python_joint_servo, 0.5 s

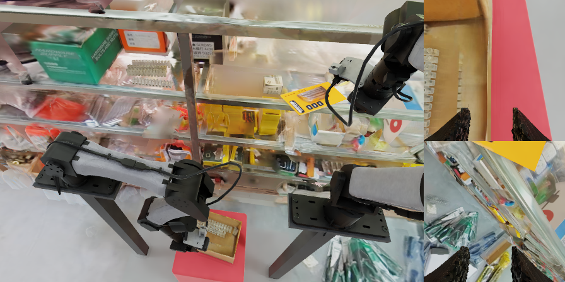R joints -6 58 47 -52 7 -61, 238 -358 846, 42 -18 -89, 69 -57 44, 35. L joints -92 192 58 77 3 6, -22 25 355, -8 -54 -84, -99 15 0, 35. Camera -243 -64 1243, 61 10 -78, 16 -99 0
right.servo_j([-0.110, 1.019, 0.815, -0.900, 0.125, -1.061])
right.gripper.move(0.035)
left.servo_j([-1.597, 3.344, 1.011, 1.339, 0.053, 0.112])
left.gripper.move(0.035)

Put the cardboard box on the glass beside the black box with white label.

right.servo_j([-0.110, 1.019, 0.815, -0.897, 0.125, -1.061])
left.servo_j([-1.607, 3.440, 1.195, 1.222, 0.038, 0.091])
